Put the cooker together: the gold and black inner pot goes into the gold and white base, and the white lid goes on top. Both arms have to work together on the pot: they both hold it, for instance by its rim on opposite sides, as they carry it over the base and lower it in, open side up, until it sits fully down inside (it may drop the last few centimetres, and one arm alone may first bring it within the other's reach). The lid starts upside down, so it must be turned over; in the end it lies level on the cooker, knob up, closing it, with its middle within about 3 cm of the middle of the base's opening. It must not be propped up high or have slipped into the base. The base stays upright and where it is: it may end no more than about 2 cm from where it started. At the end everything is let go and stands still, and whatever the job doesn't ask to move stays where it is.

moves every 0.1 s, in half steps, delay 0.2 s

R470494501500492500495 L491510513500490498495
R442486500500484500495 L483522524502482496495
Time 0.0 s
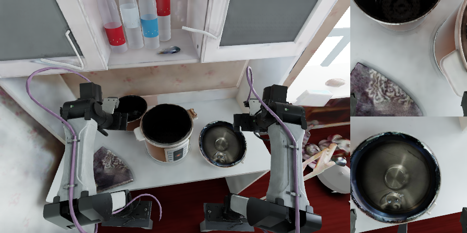C550 R570634346500586550600501498089 L432635347495590544600504503089

R418480499500478500500 L476532536503474494500
R442482496500486502500 L479526528500478496500
R445482492500488502495 L474520533504474496495
R439486491498486502495 L470520535509470495495
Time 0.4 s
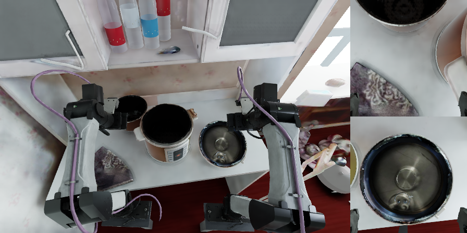C550 R559631348494586551599501510085 L431639350493590543599502511085

R418480493498480502500 L466528539509466495500
R442484494498488502500 L473520529506474497500
R447486492498490500495 L472520533508474497495
R441488492498490500495 L470520535511472495495
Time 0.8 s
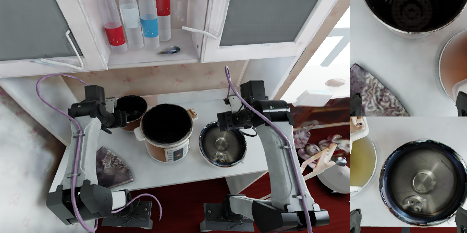C550 R547629348487585551598502521080 L428644355490589544597499523080

R422482492500484500500 L466528539511468495500
R446486494500490502500 L473520531509474495500
R450486495500492500495 L472520535509474495495
R442486494502490500495 L470520541511470495495
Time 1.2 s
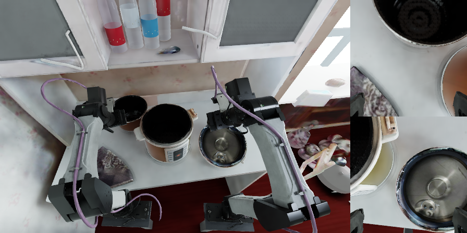C550 R536627347482585550595502531076 L426648359487588545594496533076

R422482494504484500500 L465528547511466495500
R446486496502490500500 L472522533506474497500
R448484500504494500495 L472516539509474495495
R440482500506494501495 L471510545511472495495
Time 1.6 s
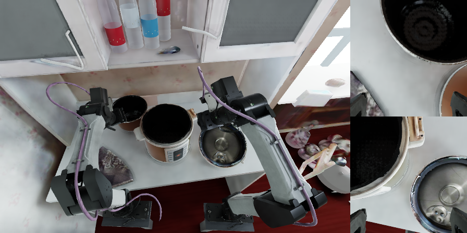C550 R525625347477584549592502539072 L423652365484587546589493544072

R422480498508488503500 L468514555513468493500
R416478497510488503495 L465510561517466494495
R417476501512492503495 L467498563521468496495
R421476504512494503500 L469490561524470497500
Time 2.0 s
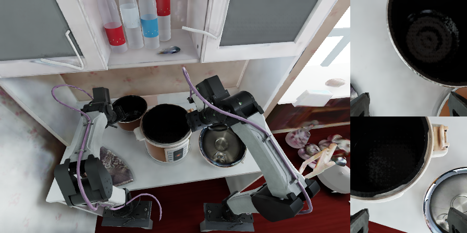C550 R514623346473583549588502547065 L420656372482587546583489554065

R445480506510498505500 L475484550520476498500
R457482508510500505495 L477482544520480498495
R463484504508500503495 L480482540518482500495
R457482504510498503500 L482482538516484500500
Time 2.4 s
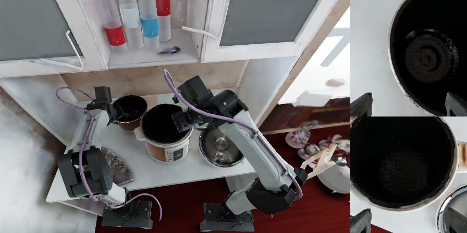C550 R503622346469581550586501551061 L417657379478583550576482562060

R461484504508500503500 L484484535514486499500
R471486505508502503500 L485484531514488501500
R477486506508502503500 L485480529514490501500
R479488504506502503500 L485480525512490501500
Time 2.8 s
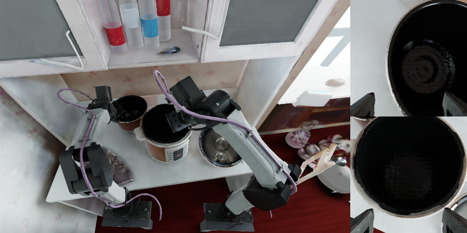C550 R496620345467580551584500554059 L416658383476581553572479566058

R479488504506500503500 L486484523510492501500
R477488504506500503500 L488486523510492501500
R477488504506500503500 L488484523510492501500
R483488504506502503500 L490484519508494501500
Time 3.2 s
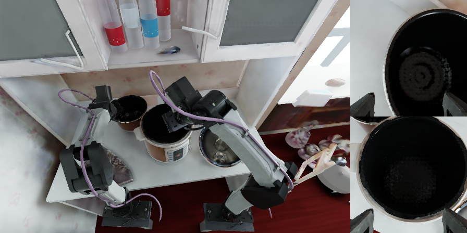C550 R494620345467579552584500555059 L415657385475580555570476567058

R489490505 L490484515506494503500
R495492506 L491484513506496503500
R495492506 L491484513506496503500
R495492506 L491484511506496503500
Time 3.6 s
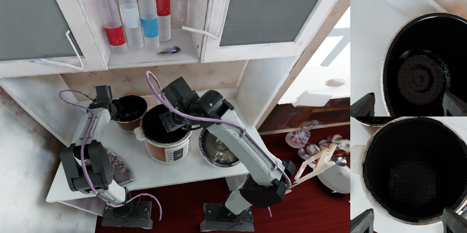C550 R492619345466578552584499555059 L415657386474579556569475568058

R496492504 L495486510506496503500
R496494504 L497492506
R498496502 L498498504
hold
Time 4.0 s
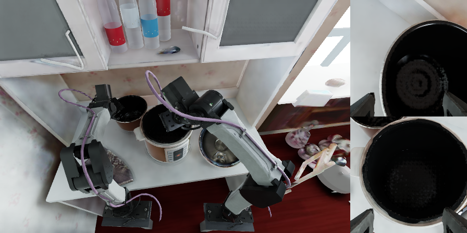C550 R492619345466577553584499554059 L414656387472577557568474568058

hold
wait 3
L492528495500494500500
L483556490500488500500
L478578484500484500500
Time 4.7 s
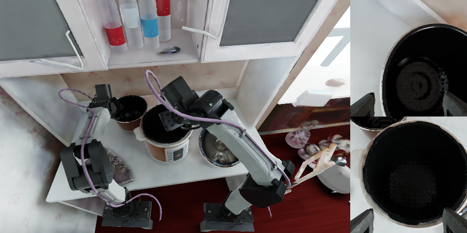C550 R492618346466577554584499554059 L413655388471576558568474569058

L477586488498486500492
L480568500500488502492
L481554510502492502495
L485540504502494502500
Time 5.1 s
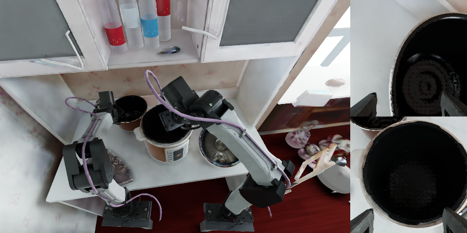C550 R492618346466577554584499554059 L411668387468577555563474573050

L488536501502496500495
L488534499
L488536499
L488538495
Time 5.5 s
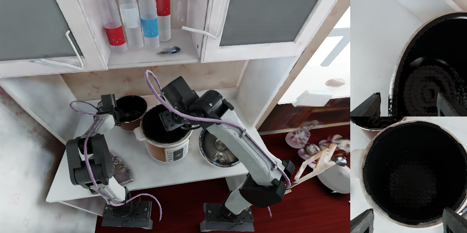C550 R492618346466577554584499554059 L411671390467575557563473573046

L489538493
L489536493
L491536493
L491534489
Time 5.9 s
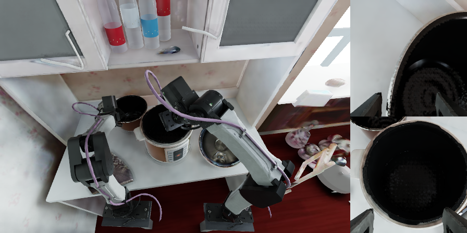C550 R492618346466577554584499554059 L410673391466575557563473573046

L493530487494498499500
L494526485494498499500
L494522485494498499500
L494522485494498499500
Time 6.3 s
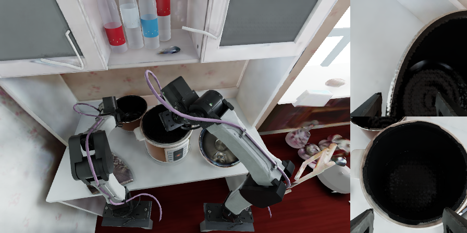C550 R492618346466577554584499554059 L410675391466575557563473573046

L494522483494498499500
L494522483494498499500
L494520485
L495512491
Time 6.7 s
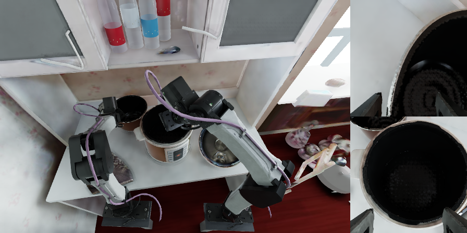C550 R492618346466577554584499554059 L409676390466575556562473573046

L498506496
hold
hold
hold
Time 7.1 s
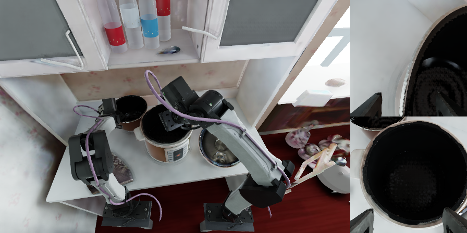C550 R492618346466577554584499554059 L409678389466576555562474574046

hold
hold
L500500500500500500460
L500500500500500500460
L500500500500500498475
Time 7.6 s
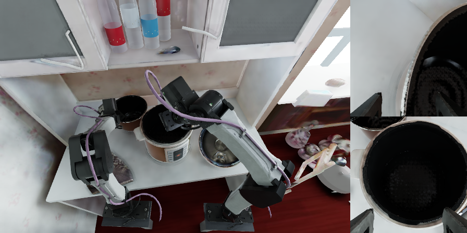C550 R492618346466577554584499554059 L409678389466576555562474574025

L502502498498502500489
L502502498498502500489
L502502498498502500489
R488498499502498502500 L497474490
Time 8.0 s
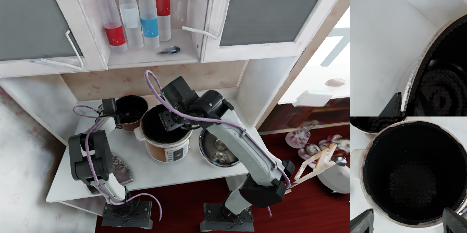C550 R492618345466577554584499554059 L408677390466576555562474574012

R476496497 L492446483498506500490
R470496497504498504500 L488428479498508500490
R468496501506500505500 L478410463500512500490
R472494501506502505500 L472392457508514501490
R474494503506504505500 L470382459516516502490
R471494505506504505500 L470372461522514504490
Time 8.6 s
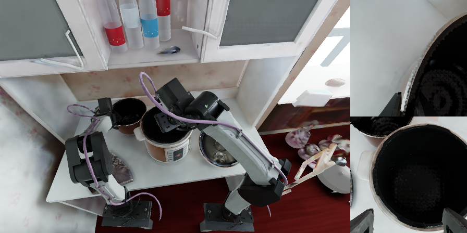C550 R486618344463576554582500557059 L404675380469583546563481576012

R469490507508504505500 L473366467528514505490
R471488507507504507500 L480362476532516503490
R471488505509504507500 L482356480536516502490
R471488505509504507500 L480354478538514502490
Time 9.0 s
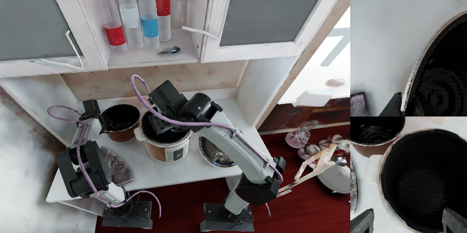C550 R481618343461574554581500558059 L398670369470585542564485576012

R471488505508504505500 L480352482538514504490
R469492507508504505500 L480350478540514506490
R469490507508504505500 L482352476540516506490
R471492505508504505500 L485358474538516506490
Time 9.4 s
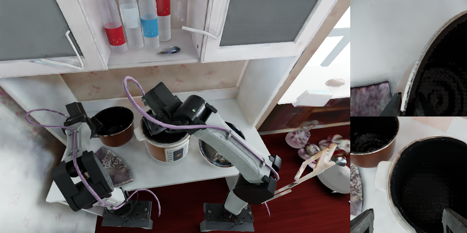C550 R476617343459572556581500559059 L392663358472586542564484575012

R471488505507504507500 L491364469537518508490
R471488507507504507500 L498368464535518508490
R471488507507504507500 L504374462535518508490
R469488507507504507500 L512376459535520508490
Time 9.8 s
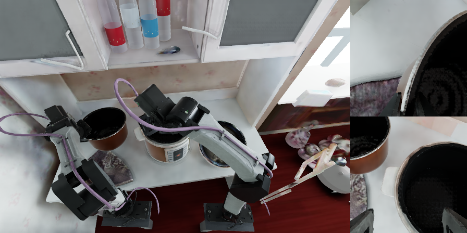C550 R471617342457570557580500560059 L387656347473586544564482575012

R469488505509504507500 L519380458535520510490
R469488505509504507500 L525384458533520510490
R469488505507504507500 L535388457533520510490
R469486507507504507500 L543392456533520510490
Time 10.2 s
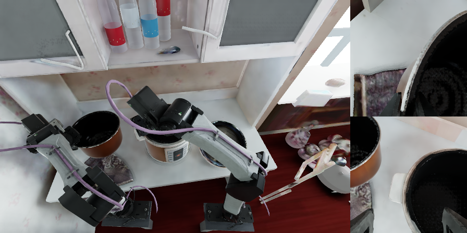C550 R466616341455568558579500561059 L385649334473585545564480574012

R469488507507504507500 L549398457531520509490
R471490505507504507500 L559404458529518509490
R469490505507504507500 L565408459529518509490
R469488507507504507500 L568414463529518507490
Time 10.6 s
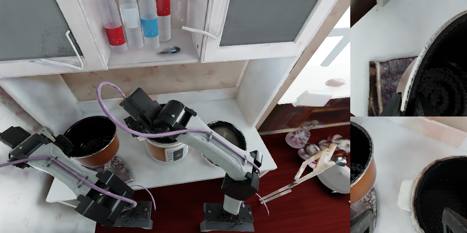C550 R461616340453566559579500561059 L387643322473584547564480574012

R469488507507504507500 L578420466529516507490
R471488507507504507500 L583426477529516507490
R475490505508506505500 L584432487529516507490
R479490506508506505500 L576436500527516507490
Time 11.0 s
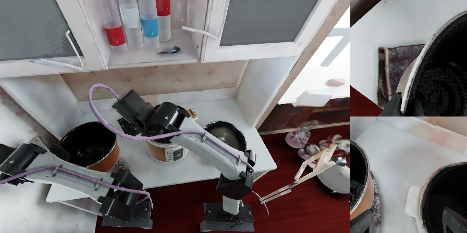C550 R456615340452563560578500562059 L393639309472583547564480574012

R475490505508504505500 L558440518528516505490
R473490505507504507500 L541446530528516505490
R471490507507504507500 L530448535530514505490
R481492508506504505500 L524450535530510505490
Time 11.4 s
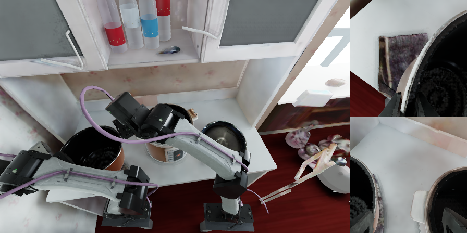C550 R452614339450561562578500563059 L399637305473583548566480573012

R483492508506504505500 L522450535528508505490
R485490506506504505500 L522450535528508505490
R483490504506504505500 L521454532528506503490
R479492504506504505500 L519466530524506501490
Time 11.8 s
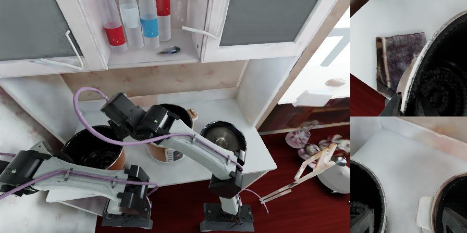C550 R449614339449559562578500563059 L400635305472582550567480571012

R481494506506504505500 L515478526520504498490
R485496508504504504500 L508486519517504496490
R493496509504504502500 L503490514512504497490
R497494510504506502500 L501494510508502499490
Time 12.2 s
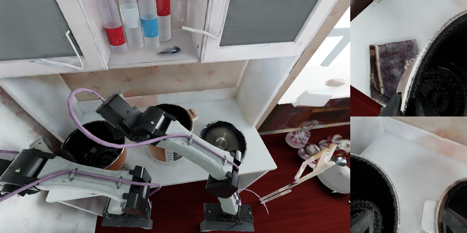C550 R446614339448558563577500563058 L402632308472578556569475568012

R499494508504506502500 L497498506
R499496508504504502500
R497498506
R497500506
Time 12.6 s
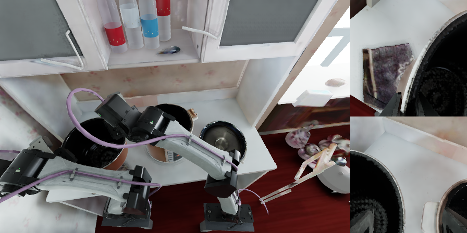C550 R445613339448557564578500563058 L402631309473576559569472567012

R500502504 L496502500
R500504502
R500506502
R500506500
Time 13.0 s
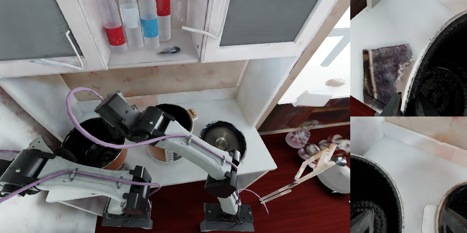C550 R445612340448556565578500562058 L402631309473576560569472567012

R500506500
hold
hold
hold
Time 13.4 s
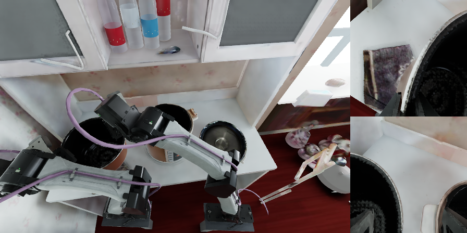C550 R445613340449556565579500562058 L402631309472575560569473567012

hold
R499512492485504506500
R498524484472508513500
R497536476460508518500
R497544472454508519500
R495556475456508515492
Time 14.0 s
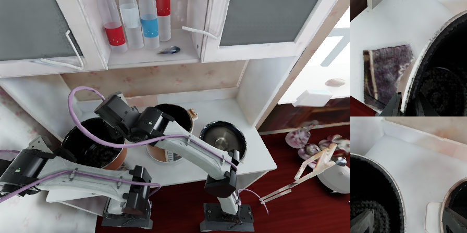C550 R445614339448558562580509559058 L402631309473575560569473567012

R496556481463506512492
R497542488470504513500
R501510494482504514500
R502488498490502517495
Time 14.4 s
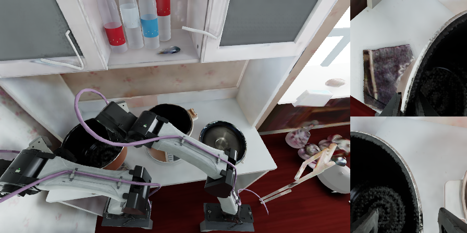C550 R442628335449569552582521552051 L402631309473576560569472567012

R502476502496500516495
R504480504499500514500
R503484506501498512500
R506486505501498510500
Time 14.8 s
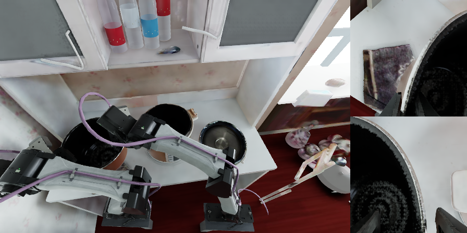C550 R441631335448569550582526550047 L402631309473576560569472567012

R506480505501498510500
R504474504501498510500
R506474505501498510500
R508476503501498508500
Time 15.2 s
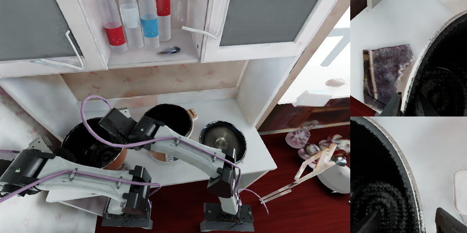C550 R440634336447569550582527550047 L402631309473576560569472567012

R510476501501498506500
R512476501
R512476501
R512476501
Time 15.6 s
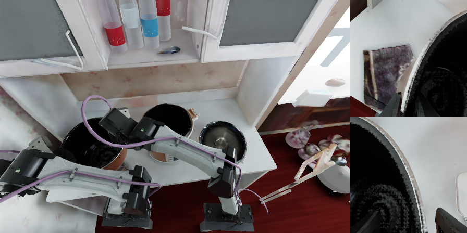C550 R440634336446568550582528550047 L402631309472575560569473567012

R512476501499500506460
R512478501500498504460
R508482499500498504474
R500488480500486498488 L490500499
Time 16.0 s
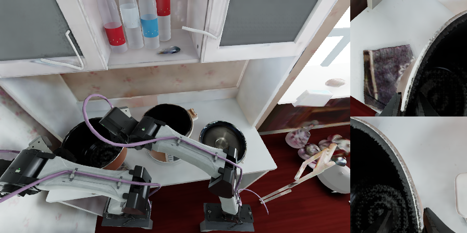C550 R442633339448566554584530545012 L404630309473575560570473566011

R498490478500486498490 L488502499
R498490478500486498490 L488502499
R498490480500486498490 L488502499
R496490479500486498490 L486502501
R496490481500486498490 L486502501
